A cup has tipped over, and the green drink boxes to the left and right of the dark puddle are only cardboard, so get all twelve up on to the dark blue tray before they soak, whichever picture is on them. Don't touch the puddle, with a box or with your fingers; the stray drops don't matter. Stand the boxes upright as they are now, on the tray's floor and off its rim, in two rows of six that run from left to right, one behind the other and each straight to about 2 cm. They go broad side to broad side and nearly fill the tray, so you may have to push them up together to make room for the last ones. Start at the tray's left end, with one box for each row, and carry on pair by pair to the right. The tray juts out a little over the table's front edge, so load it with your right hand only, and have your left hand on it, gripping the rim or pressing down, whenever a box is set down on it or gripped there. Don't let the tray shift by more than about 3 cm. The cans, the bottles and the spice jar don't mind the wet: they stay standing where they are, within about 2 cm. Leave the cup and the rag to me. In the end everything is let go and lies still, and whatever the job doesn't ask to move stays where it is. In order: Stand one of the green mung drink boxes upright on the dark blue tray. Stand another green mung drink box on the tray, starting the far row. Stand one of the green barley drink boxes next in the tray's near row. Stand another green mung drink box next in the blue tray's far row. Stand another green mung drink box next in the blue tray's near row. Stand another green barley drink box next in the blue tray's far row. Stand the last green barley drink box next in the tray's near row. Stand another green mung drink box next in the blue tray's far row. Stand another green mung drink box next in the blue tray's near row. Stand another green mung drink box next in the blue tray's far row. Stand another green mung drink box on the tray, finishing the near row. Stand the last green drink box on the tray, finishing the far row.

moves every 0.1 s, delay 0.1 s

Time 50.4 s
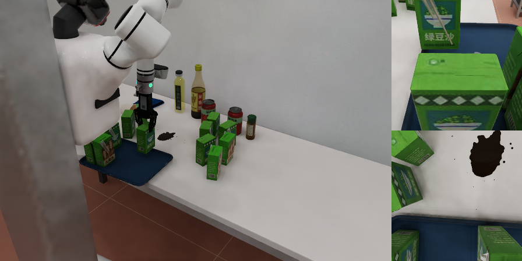C530 R451663538495600493588501453034e474537516 L409689542563569464450500413000e337585553

R467502507502502503490
R467501508502502503490
R480501506
R483502505
R482503505501500501490
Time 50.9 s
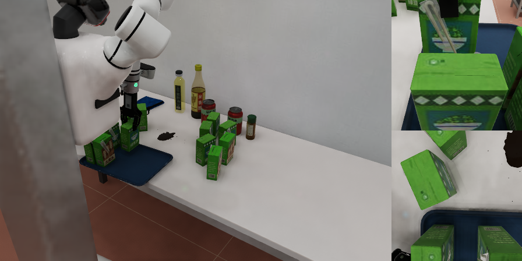C530 R437663541491599496586506450033e467539517 L409689542563569464450500413000e337585553

R478503505
R489503502
R493505503
R494508503
R493509503
